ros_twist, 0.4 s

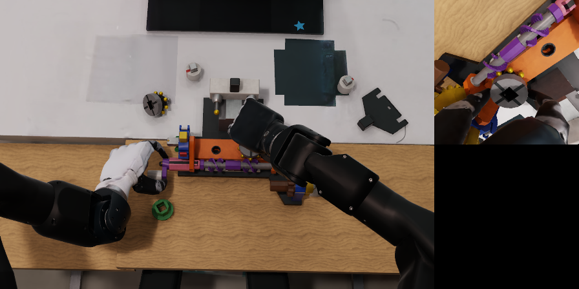R 508 -38 78, 9 -12 -99, 62 78 -4, 43, tips 11 88 164, 11 151 178, -5 100 117, -19 108 113, -38 117 111. L 452 122 53, 8 -57 -82, 99 10 2, 37, tips 10 99 159, 11 160 162, 26 112 111, 34 109 111, 57 108 108. Camera 119 -9 1117, 35 3 -94, 10 -100 0

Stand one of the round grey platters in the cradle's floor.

right_twist: {linear: {x: -0.002, y: 0.001, z: -0.001}, angular: {x: 0.00, y: 0.00, z: 0.00}}
right_gripper: {position: 0.026}
right_thumb: {thumb_x: 0.000, thumb_y: 0.000, thumb_z: 0.000}
right_index: {index_x: 0.000, index_y: 0.000, index_z: 0.000}
right_middle: {middle_x: 0.000, middle_y: 0.000, middle_z: 0.000}
right_ring: {ring_x: 0.000, ring_y: 0.000, ring_z: 0.000}
right_little: {little_x: 0.000, little_y: 0.000, little_z: 0.000}
left_twist: {linear: {x: 0.000, y: 0.000, z: 0.000}, angular: {x: 0.00, y: 0.00, z: 0.00}}
left_gripper: {position: 0.021}
left_thumb: {thumb_x: 0.000, thumb_y: 0.000, thumb_z: 0.000}
left_index: {index_x: 0.000, index_y: 0.000, index_z: 0.000}
left_middle: {middle_x: 0.000, middle_y: 0.000, middle_z: 0.000}
left_ring: {ring_x: 0.000, ring_y: 0.000, ring_z: 0.000}
left_little: {little_x: 0.000, little_y: 0.000, little_z: 0.000}
